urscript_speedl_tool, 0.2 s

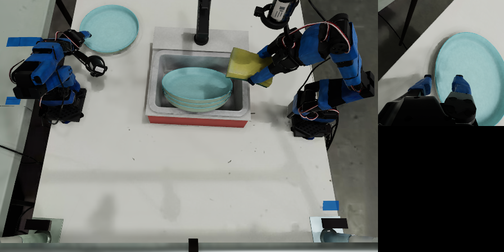R 147 446 293, -62 77 15, 24 0 97, 43. L -309 623 489, 2 75 66, 75 -45 49, 34. Camera 669, 1 94 34, 100 -1 0

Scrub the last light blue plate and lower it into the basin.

speedl(in_tool([0.000, 0.000, 0.000, 0.00, 0.00, 0.00]), a=5) # right
rq_move(163) # right
speedl(in_tool([0.004, 0.003, 0.000, 0.00, 0.00, 0.00]), a=5) # left
rq_move(178) # left
